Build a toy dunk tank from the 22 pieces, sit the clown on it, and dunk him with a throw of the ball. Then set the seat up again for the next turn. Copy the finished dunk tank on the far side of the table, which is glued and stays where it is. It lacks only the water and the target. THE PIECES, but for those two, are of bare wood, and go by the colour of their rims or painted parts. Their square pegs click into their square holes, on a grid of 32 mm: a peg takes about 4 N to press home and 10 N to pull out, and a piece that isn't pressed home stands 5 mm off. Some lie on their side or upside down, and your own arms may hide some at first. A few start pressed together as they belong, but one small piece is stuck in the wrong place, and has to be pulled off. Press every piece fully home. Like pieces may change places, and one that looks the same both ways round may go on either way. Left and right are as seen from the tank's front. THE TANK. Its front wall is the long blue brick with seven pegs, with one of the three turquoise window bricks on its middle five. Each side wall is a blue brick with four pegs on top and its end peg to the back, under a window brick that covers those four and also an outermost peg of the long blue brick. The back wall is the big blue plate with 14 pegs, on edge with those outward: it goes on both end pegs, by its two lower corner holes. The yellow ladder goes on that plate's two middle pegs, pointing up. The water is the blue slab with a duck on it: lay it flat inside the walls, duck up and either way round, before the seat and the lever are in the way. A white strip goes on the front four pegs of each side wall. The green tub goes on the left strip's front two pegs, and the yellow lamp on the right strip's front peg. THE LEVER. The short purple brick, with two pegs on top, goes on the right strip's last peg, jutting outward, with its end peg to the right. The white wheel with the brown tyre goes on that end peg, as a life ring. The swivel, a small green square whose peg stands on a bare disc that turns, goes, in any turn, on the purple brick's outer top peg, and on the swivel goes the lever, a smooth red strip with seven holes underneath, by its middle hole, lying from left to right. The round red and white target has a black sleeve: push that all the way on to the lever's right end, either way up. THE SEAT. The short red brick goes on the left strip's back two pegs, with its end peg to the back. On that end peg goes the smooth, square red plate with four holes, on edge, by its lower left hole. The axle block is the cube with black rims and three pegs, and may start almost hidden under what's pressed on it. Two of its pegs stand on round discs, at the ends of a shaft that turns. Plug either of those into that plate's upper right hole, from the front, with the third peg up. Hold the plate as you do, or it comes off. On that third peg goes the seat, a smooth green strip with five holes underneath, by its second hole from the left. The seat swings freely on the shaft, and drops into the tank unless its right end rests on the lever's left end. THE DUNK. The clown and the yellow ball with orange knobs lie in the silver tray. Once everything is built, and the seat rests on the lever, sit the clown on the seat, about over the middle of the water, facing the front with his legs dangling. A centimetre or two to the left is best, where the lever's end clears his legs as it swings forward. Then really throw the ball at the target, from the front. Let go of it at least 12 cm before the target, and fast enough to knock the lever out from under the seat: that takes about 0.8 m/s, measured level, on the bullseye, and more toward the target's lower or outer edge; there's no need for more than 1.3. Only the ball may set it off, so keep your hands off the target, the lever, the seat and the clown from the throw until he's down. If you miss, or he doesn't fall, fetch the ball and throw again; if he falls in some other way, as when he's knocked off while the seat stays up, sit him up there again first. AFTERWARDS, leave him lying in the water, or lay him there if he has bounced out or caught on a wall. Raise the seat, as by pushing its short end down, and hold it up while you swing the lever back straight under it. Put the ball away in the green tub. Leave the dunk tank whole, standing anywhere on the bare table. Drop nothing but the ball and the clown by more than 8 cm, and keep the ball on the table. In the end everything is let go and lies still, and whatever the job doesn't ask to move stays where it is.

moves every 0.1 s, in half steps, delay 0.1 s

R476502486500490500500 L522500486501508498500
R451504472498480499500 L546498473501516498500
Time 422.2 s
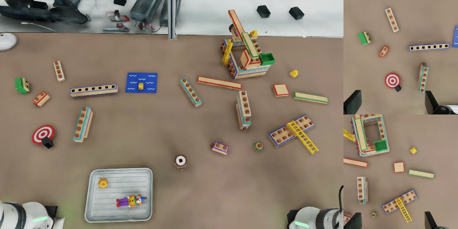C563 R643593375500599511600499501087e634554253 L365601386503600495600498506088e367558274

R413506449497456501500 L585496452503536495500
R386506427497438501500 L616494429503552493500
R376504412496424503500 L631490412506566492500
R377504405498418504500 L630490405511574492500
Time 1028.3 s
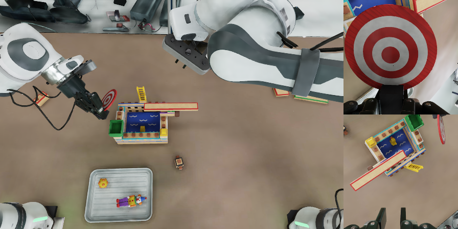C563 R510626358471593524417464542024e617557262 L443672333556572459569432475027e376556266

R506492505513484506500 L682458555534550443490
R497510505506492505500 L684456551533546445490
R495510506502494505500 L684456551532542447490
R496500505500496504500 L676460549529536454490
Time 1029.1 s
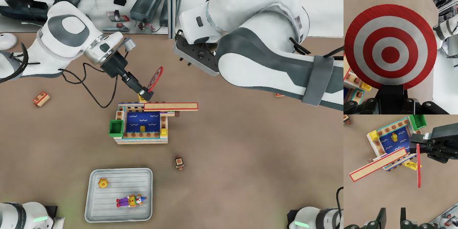C563 R513625358469591527414461533024e618555255 L484654342567560456521428434027e388561275

R493490505500496504500 L589500527505510480490
R493490505500496504500 L568508524503506484490e530530543
R493490505500496504500 L556512518502506486490e526526539
R494492504 L545516517502504487490
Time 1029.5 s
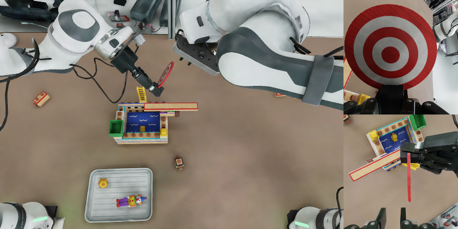C563 R513625358469591527414461532024e618555255 L491651344568558455515429431027e391562278

R495494502 L538518518501502489490
R493494501 L537520520501502489490
R494494499 L538520518501502489490
R494494499 L538520518501502489490
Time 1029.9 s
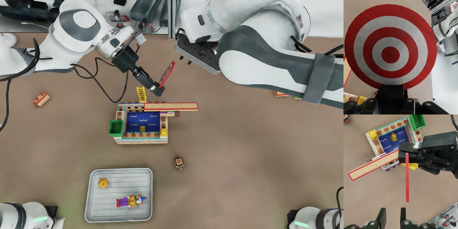C563 R513624359468591527414460531024e618555255 L492650344568557455514429431027e391563279

R494494499 L538520518501502489490
R494494499 L538520518501502489490
R494494499 L538520518501502489490
R496496500 L534522516499500493490
R497498501 L525522512
L514518507
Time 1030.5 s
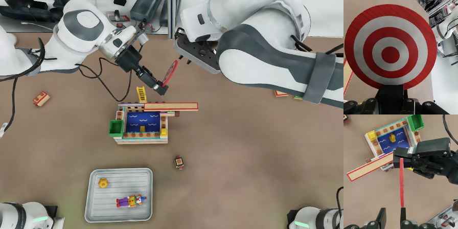C563 R512623358467590527414459531024e618555255 L496651345570555454510429430027e392564281

L507512503
L504506502
L504506502
L503506499
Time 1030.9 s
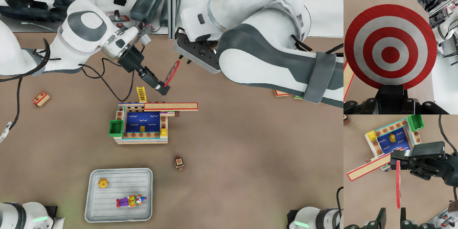C563 R512623358467590527414459531024e618555255 L497652346570555454510429430027e393565282

L503506499
L503508499
L503508499
L503508499
L503508499
L503508499
L503508499
L501506498
L501504498
hold
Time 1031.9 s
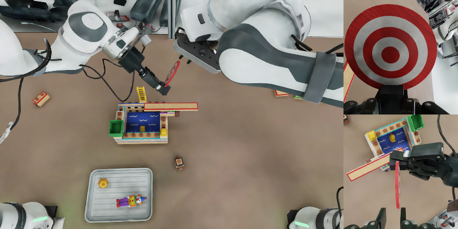C563 R512623358467590527414459531024e618555256 L497653346570555454510429431027e393565282

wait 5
R492516507
R484534515503502499500
R476552522
R475560528507502499500
R478560527507504499500
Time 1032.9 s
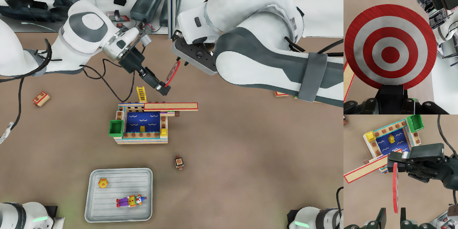C563 R510626359466590526414459530024e618556258 L497653346570555454510429431027e394565282

R481552522505504498500
R486542515506504496500
R487532509506504496500
R488524507506504496500
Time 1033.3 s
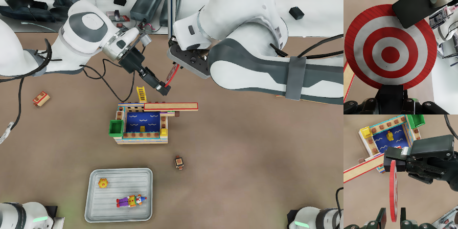C563 R507635363466590526414458530024e617558266 L497653346570555454510429431027e394565282

R490518506506504496500
R492516507506504496500
R491518509505504498500
R490520511505504498500
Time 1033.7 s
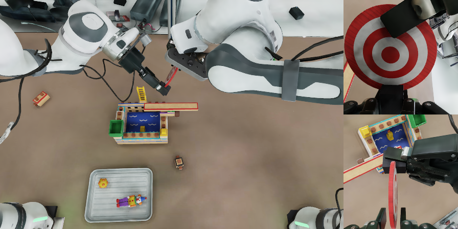C563 R506637363466590526414459530024e617559267 L497653346570555454510429431027e394565282

R490518511505504498500
R494514508506504496500
R495508506506504496500
R497504507506504496500
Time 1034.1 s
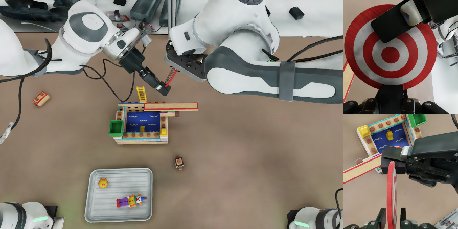C563 R505640364466590526414459530024e616559269 L497653346570555454510429431027e394565282

R497502507506504496500
R497502505506504496500
R497504505506504496500
R497504505506504496500
R499504506506504496500
R499504506506504496500
R499504506506504496500
R499504506506504496500
R499504506506504496500
R497504505
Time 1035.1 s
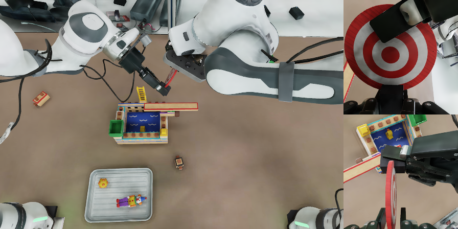C563 R505640364467590528414459530024e616559269 L497653346570555454510429431027e394565282

R498502504
R499502502
hold
hold
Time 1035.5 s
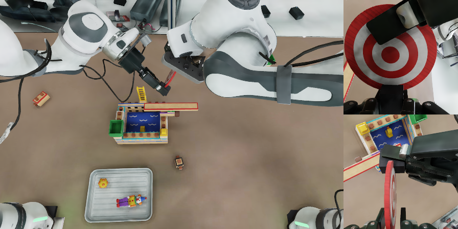C563 R505640364468590529414459531024e616559270 L497653346570555454510429431027e393565282

hold
R500496500496498503500
R500494496491496505500
R500494496491496505500
R503496495492496503500
R503498493493496501500
R503498490493496501500
R503498490493494501500
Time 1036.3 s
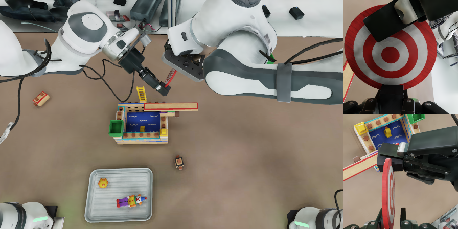C563 R505639365467590529415458531024e616560270 L497653346570555454510429431027e393565282

R503498490493494501500
R503498490493496501500
R503498490493496501500
R503498490493496501500
R503498490493496501500
R504498491493496501500
R503498490493496501500
R504498491493496501500
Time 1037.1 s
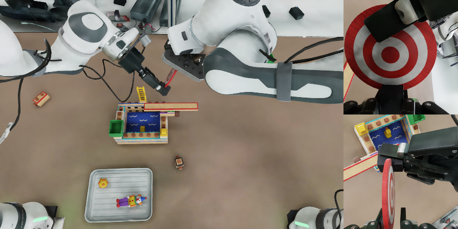C563 R505639365466590528414459531024e616560270 L497653346570555454510429431027e393565282

R503498490495496502500
R502498492495496502500
R502498492
R502498492
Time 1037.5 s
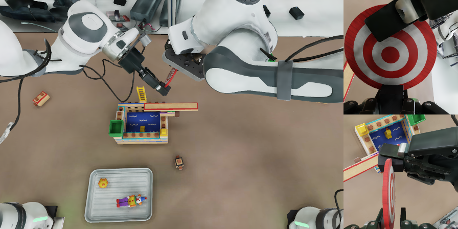C563 R505639365466590527414459531024e616560270 L497653346570555454510429431027e393565282

R502498492496498500475
R502498492496498500475
R503498493496498500477
R498496495497498501493
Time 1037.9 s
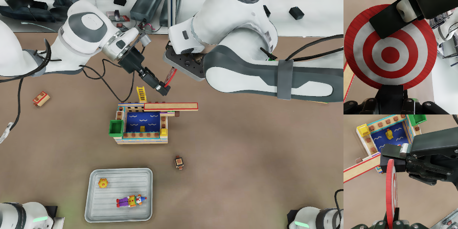C563 R505640365467591526414459531006e616560270 L497653346570555455510429431027e393565282

R499496493497498501494
R499496493497498501494
R499496493497498501494
R499496493
R499496493
R498496495
R498496495
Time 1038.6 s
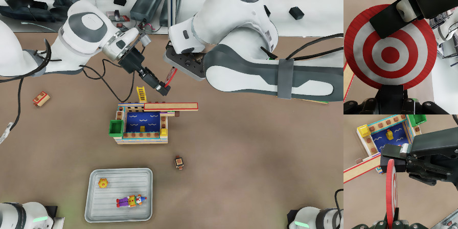C563 R505640364466591526414459531006e616560270 L497653346570555454510429431027e393565282

R497496496
R497496496
R497496496
R497496496
R497496496
R497496496
R497496496
R497498496
R497498496
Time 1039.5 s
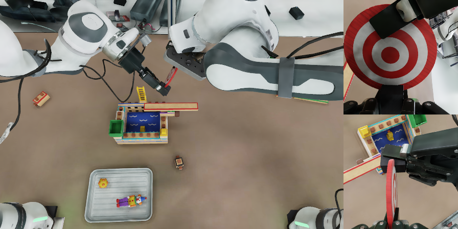C563 R505639364466591525414459531005e616560270 L497653346570555454510429431027e393565282

R497498496
R497498496
R497498496
R497498496
R497498496 L499502502500500500518
R497498496 L499502502500500500518
R497498496 L499502502500500500518
L499502502500500500513
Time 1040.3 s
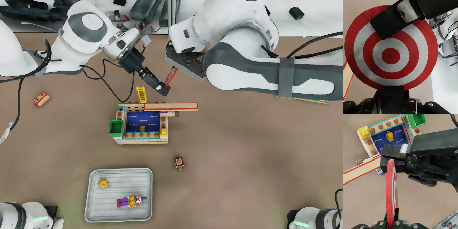C563 R505639364466591525414459531005e616560270 L497653345570555454510429431037e393565282

R507504503
R511506505 L500498504
R511506505 L500498504
R509506504 L500498504
R509506504 L500498504
R511506505 L500498504
R509506504 L500498504
R509506504 L500498504
R509506504 L500498504
R509506504
R509506504 L482484514
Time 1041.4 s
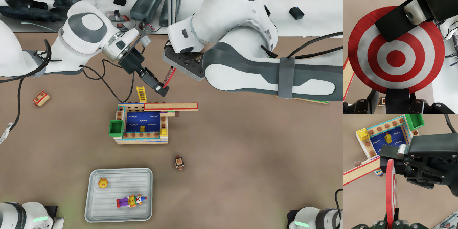C563 R504638363465590524414459531005e616560270 L497653346570555454510429431045e393565282

R509506504 L466470524
R507506503 L449442533
R506506501 L438418537
R503506499 L431422538
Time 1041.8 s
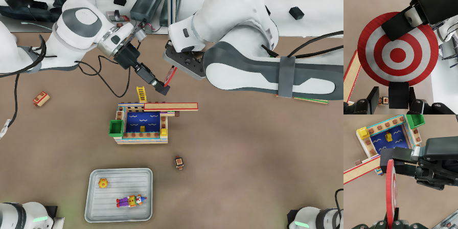C563 R505639364466591525414459531005e616560270 L493649350572553455510429431045e392565283

R503504499 L429440532500504504500
L439468521497504507500
L449490513497504507500
L469510500490496517513
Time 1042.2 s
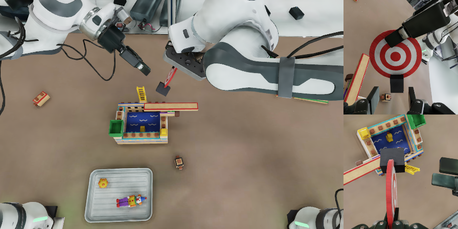C563 R505639364466591524414459531005e616560270 L483639357573553456508430429045e388564282

L484524492483490525513
R521516499496506503494 L492534485475480539513
R539530497493512505494 L496540485469470550500
R571552494485526513494 L499544484466460557500
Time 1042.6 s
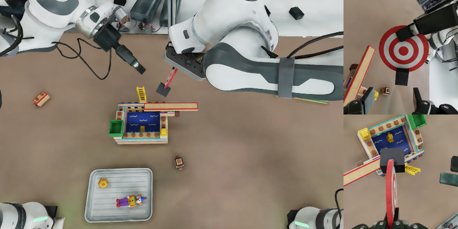C563 R505641363466591523415459533005e617559270 L480641358570557457520426436058e388564283

R599566492479538516494 L500542482465454559500
R618572490474550516494 L497540483467450560500
R625574489470556517494 L492536480467448560500
R620568487466560515494 L487534481470444559500
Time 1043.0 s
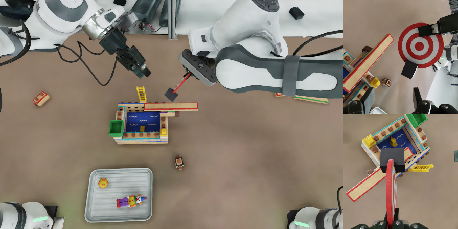C563 R517652362461591516427459555005e619558267 L481647358563567461553426459058e389564281

R615566487464562514494 L485532480470442557500
R610564489463562513494 L486532478473440556500
R606564487460564514494 L484530477474438554500
R606566487459564511494 L484530477477436553500
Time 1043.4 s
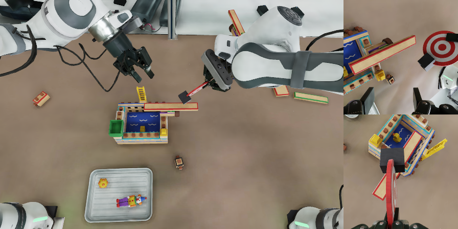C563 R534664360457590508451469582005e621557264 L481652358553578467580441489058e391563279

R610568484457564510494 L484530477479434552500
R609568481458560509494 L484530479482432551500
R604566481459554507494 L484530479483432549500
R588560483469542505494 L484528479486430547500
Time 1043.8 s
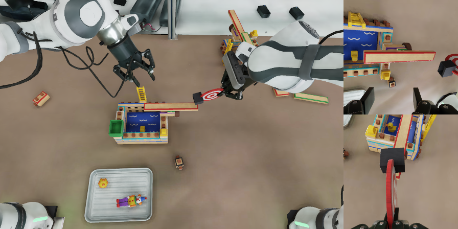C563 R550676358453588503481487597005e623557264 L481656357543586473590463525058e393563277

R571554486476532504494 L483528481487430545500
R540548490486520502494 L483528481490428544500
R516544494490512502494 L483530481493426543500
R499530502495506502494 L484530483496426540500
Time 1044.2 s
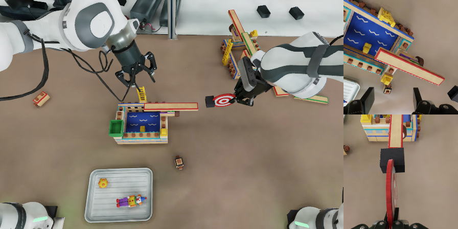C563 R562684356453588499495498600005e625557266 L480660357531593480580486558058e395563275

R493518505496506503494 L485532484499424539500
R493510510 L485534484500424538500
R493504510 L485534484502424537500
R492504512 L486538487505422536500
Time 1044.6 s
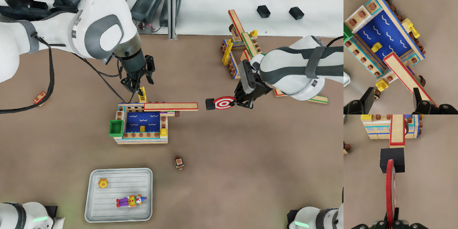C563 R562686355453588498496500600005e626557267 L479664356519597488553500585058e397563273

R492502512 L487542489508422535500
R492502512 L490548493509426531500e518506495
R492502512 L491552496513430528500e522508500
R492502512 L492568498510450520500
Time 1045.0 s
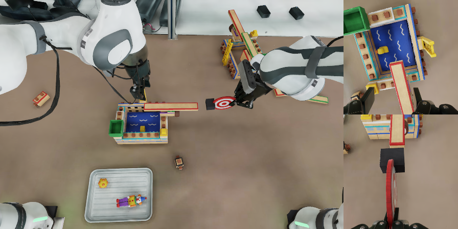C563 R562686355453588498496500600005e626557267 L478668354507600495516504599058e399563272

R492502512 L493582497506468514500
R493504510 L495582497505484509500
R492504507 L495574496505492509500
R493502505 L498550495504496506500
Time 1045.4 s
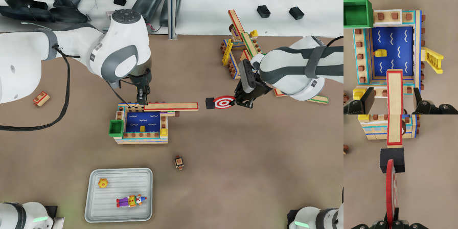C563 R562687356452588499498500600005e626557268 L478678355502600498499502600058e402565273

R494500504 L499528493504496506500
R494498504 L499514493503498504500
R494498504 L500508491
R494498504 L500508491
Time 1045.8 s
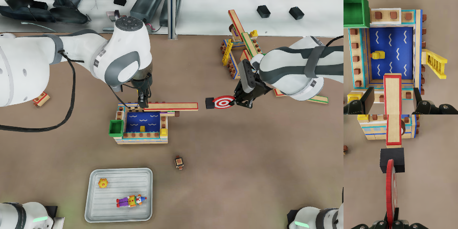C563 R562687356452588499498500600005e626558268 L477682355502600498499502600058e404566274

R494498504 L498508490
R495500502 L498508490
R496500500 L498508490
L498508490
L498508490
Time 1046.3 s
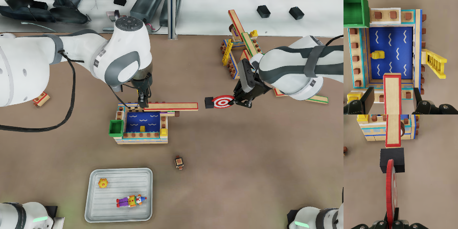C563 R561687356452588499498500600005e626558269 L477682355502600499499501600058e404566274

L498508490
L499504493
L497502496
hold
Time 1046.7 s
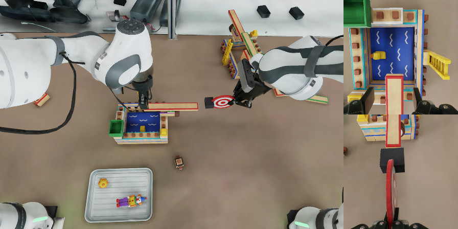C563 R561687356452588499498500600005e626558269 L478683354500600499498501600058e404566274

L497498501
L497498501
L497498501
L497498501
L497498501
L497498501
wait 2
L500516500
L503532499
